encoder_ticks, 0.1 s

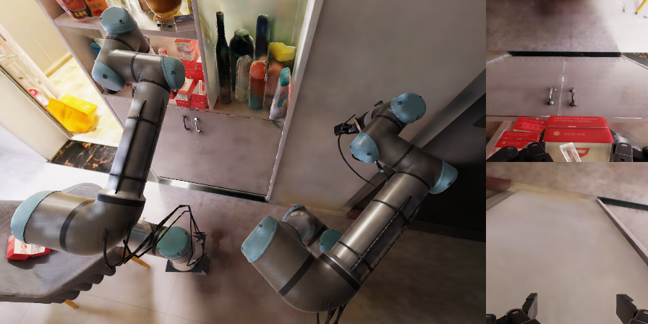R joints 45 -126 110 -95 -69 -40, 377 -362 432, 50 1 -87, 1 100 2, 87. L joints 79 -100 76 -87 -90 -1, 491 351 527, 33 -6 -94, 16 99 -1, 61. Camera -191 44 1056, 56 1 -83, 2 -100 1
2560,611,3296,969,1260,1591,87,2950,915,2917,1062,1027,2033,61

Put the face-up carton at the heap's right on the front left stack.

2560,611,3296,969,1260,1591,87,2945,927,2910,1056,1029,2029,22
